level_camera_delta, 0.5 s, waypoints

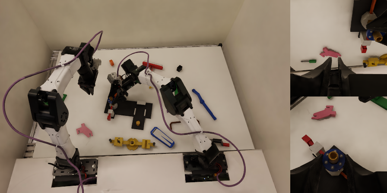R -186 858 486, -81 24 -53, -55 0 84, 39. L -277 789 492, 2 100 6, 99 -1 -14, 12. Camera 945, -1 86 51, 100 1 0

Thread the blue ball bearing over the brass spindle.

R502522502498500501486 L500500500500500500499
